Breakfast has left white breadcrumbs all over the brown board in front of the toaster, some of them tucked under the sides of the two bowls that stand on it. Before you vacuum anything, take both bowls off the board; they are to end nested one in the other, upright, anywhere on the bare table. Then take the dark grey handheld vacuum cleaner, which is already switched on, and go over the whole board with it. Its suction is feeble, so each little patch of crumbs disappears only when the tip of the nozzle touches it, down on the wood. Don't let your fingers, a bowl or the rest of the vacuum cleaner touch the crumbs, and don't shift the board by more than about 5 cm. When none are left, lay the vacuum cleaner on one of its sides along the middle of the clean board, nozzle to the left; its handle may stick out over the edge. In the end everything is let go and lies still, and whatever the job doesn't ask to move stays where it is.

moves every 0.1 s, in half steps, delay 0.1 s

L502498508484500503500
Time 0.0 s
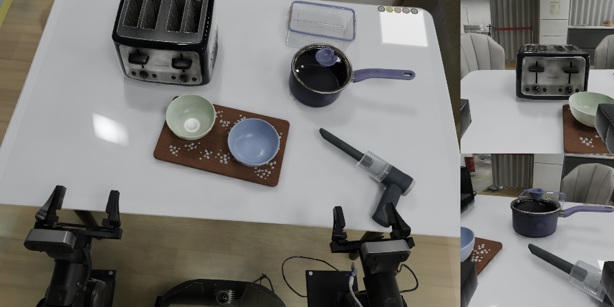C567 R567674296497512599600493504087 L432668302507498600600506493088

L505498516468500504500
L507492524456502504493
L509480528454502504493
L512480535452502502492
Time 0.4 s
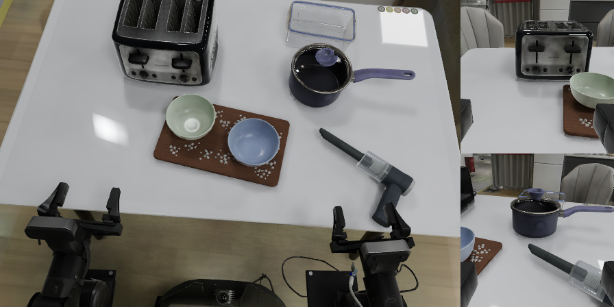C567 R567674296497512599600493504087 L432669304507520598599507492082

L514480541452504502495
L519482551452504500493
L525482557452506500494
L531486567454508498492
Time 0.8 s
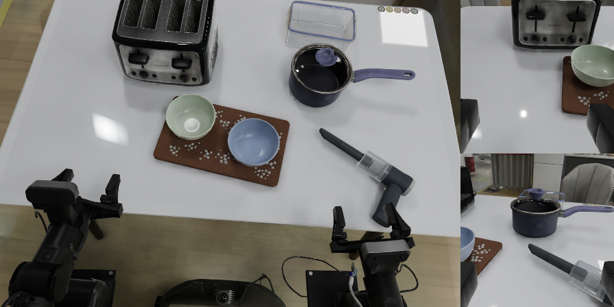C567 R567674296497512599600493504087 L434667311507548588599506489073

L536490574456508496494
L529492555470506495500
L531496555474506495493
L535500560474506493494
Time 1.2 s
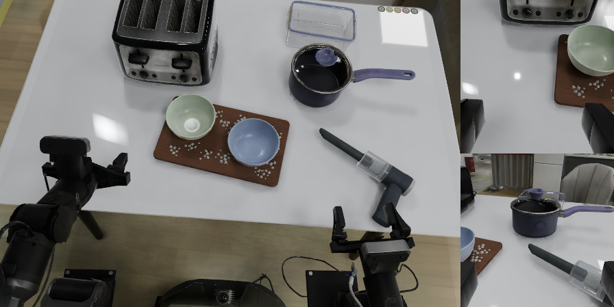C567 R567674296497512599600493504087 L437667322509566575599503486065

L539498568474506493500
L541504570476506491494
L543506568478506491494
L545508568478506491500
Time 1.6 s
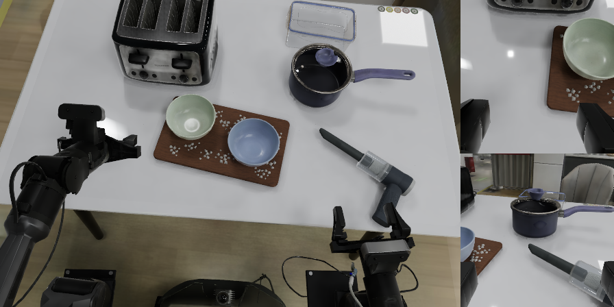C567 R567674296497512599600493504087 L442671335512577563599498484057

L536500544486504493500
L536502542488504491494
L540506546487504489494
L545510556485504489500
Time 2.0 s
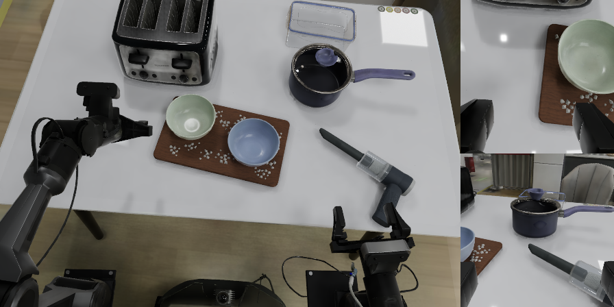C567 R567674296497512599600493504087 L447676345515583554598493484052

L538500540490504490500
L538496532494504490500
L537492528496504490500
L537492526496504490500
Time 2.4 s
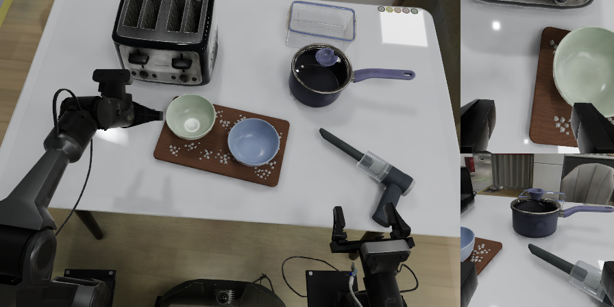C567 R567674296497512599600493504087 L451682354517586548598489484052

L533486520496504490500
L529480515498504490500
L526472507500504492500
L524468503502504492494
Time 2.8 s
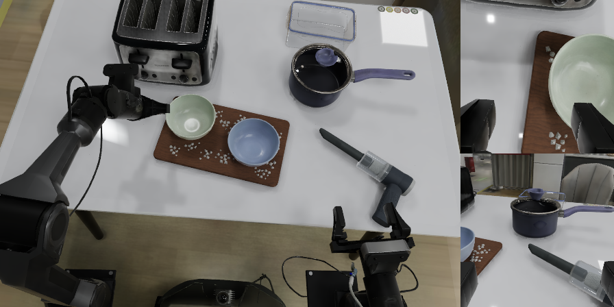C567 R567674296497512599600493504087 L453687359519587545598487484052

L524466501502504492494
L524464499502504492500
L524464499502504492500
L524464499502504492500
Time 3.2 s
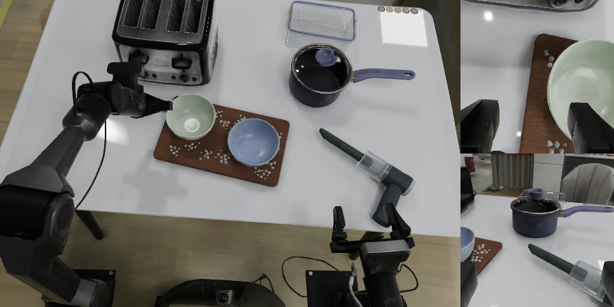C567 R567674296497512599600493504087 L455689361520588544598486485047

L524462497502504492500
L522456491502504494500
L519452487504504494500
L517450487504504494500
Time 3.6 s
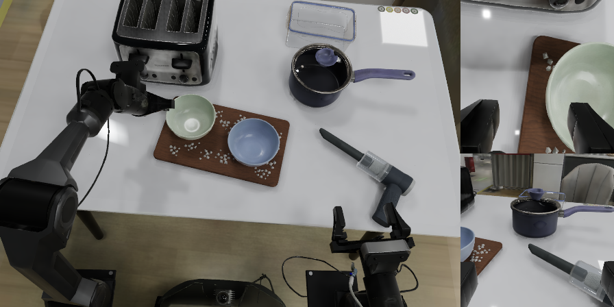C567 R567674296497512599600493504087 L455690363520588543598485485047

L515450487504504494500
L515450485504502494500
L513456487504502496500
L510466494504502496500
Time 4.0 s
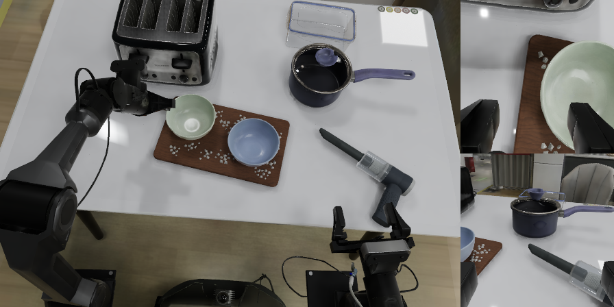C567 R567674296497512599600493504087 L457687361522588543597484483047

L506480498
L502494498
hold
hold
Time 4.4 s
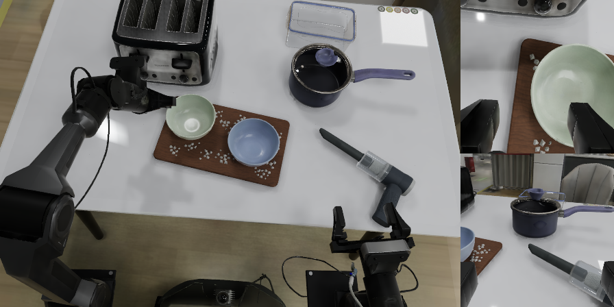C567 R567674296497512599600493504087 L458684361523587543597482483047

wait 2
L506530510500500500493
L513552517500500500493
L515560519
L515566517500502500493
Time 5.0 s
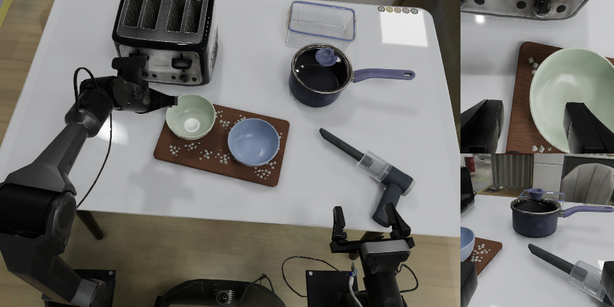C567 R567674296497512599600493504087 L459688363524587544597482483040

L513560513500502500493
L511552513
L508544510
L506538508500500502493
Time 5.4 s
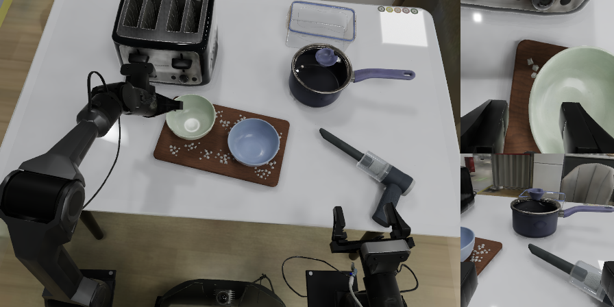C567 R567674296497512599600493504087 L461695365525586544597481482034

L504532506500500502493
L504530504
L502530502
L502526502
